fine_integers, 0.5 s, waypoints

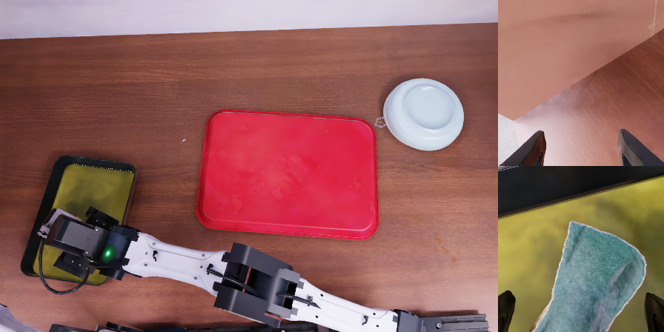R 220 386 20, 26 61 -75, 90 -43 -4, 83. L 118 606 191, 26 82 -52, 84 -45 -29, 47. Camera 29 28 902, 37 -1 -93, -4 -100 0
21951,38645,1976,-22176,-13722,-8050,8251,11761,60599,19100,-20204,-9938,-8840,4652

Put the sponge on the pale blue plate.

21951,38692,1993,-22223,-13662,-8008,6935,11766,60592,19089,-20208,-9938,-8840,4712
